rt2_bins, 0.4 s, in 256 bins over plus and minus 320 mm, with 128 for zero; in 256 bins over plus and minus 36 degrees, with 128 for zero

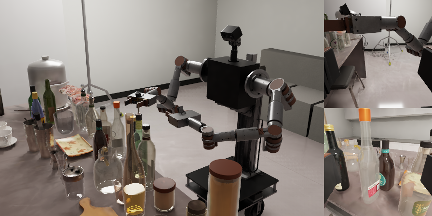R 811 -48 229, 91 42 1, 42 -91 0, 72. L 671 148 208, -6 -100 0, -100 6 0, 72. Base. Camera 1686 1469 842, -54 -77 -34, -82 58 0

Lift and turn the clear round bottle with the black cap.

0 128 128 128 128 128 128 0 128 128 128 128 128 128 0 135 124 127
